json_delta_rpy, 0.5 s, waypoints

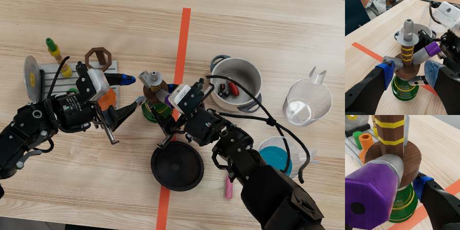R 360 39 83, 51 81 -27, 85 -53 0, 40. L 339 69 160, 53 -80 -27, -83 -55 0, 37. Camera 58 -32 897, 31 4 -95, 12 -99 0

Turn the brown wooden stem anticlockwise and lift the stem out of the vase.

{"right": {"grip": 0.28}, "left": {"position": {"x": 4.4, "y": -3.5, "z": 2.2}, "rotation": {"roll": 0.3, "pitch": -0.1, "yaw": -4.8}}}
